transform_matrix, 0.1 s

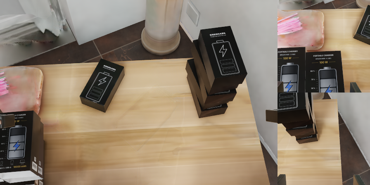R 351 -356 394, 47 2 -88, 2 -100 -2, 88. L 345 371 397, 45 1 -89, 2 -100 0, 88. Camera 6 18 1166, 47 -1 -88, -2 -100 0
right matrix: 0.883 0.018 0.470 0.351 0.009 -1.000 0.023 -0.356 0.470 -0.016 -0.882 0.394; gripper: 0.088
left matrix: 0.891 0.018 0.454 0.345 0.017 -1.000 0.008 0.371 0.455 0.001 -0.891 0.397; gripper: 0.088

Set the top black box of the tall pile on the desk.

right matrix: 0.884 0.035 0.467 0.354 0.027 -0.999 0.024 -0.356 0.467 -0.009 -0.884 0.394; gripper: 0.048
left matrix: 0.891 0.002 0.455 0.348 0.002 -1.000 0.000 0.365 0.455 0.001 -0.891 0.397; gripper: 0.048
